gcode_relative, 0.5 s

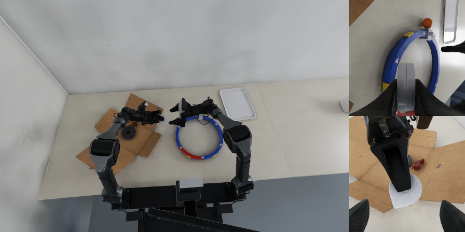R 395 8 177, 5 88 -47, 99 -11 -10, 79. L 396 74 150, 17 -75 -64, 2 -64 76, 16. Camera -99 27 1070, 49 -3 -87, -7 -100 0

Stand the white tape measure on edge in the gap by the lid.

T1 G91 G1 X-14.2 Y-22.5 Z-13.1 A-4.5 B12.8 C-8.0 S73.3
T2 G91 G1 X-15.0 Y49.6 Z-25.5 A9.2 B9.5 C8.1 S0.0
